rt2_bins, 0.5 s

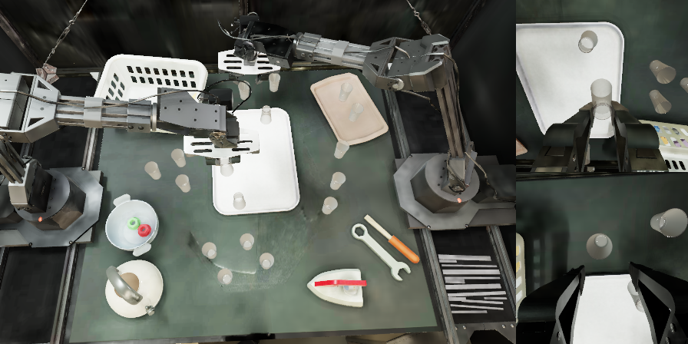R 310 -6 97, 28 6 -96, 0 -100 -6, 51. L 52 54 135, 17 0 -99, -1 100 0, 26. Camera -295 -3 842, 41 -2 -91, -5 -100 0

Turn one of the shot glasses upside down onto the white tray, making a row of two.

0 129 130 119 118 128 127 35 118 119 111 130 130 128 171
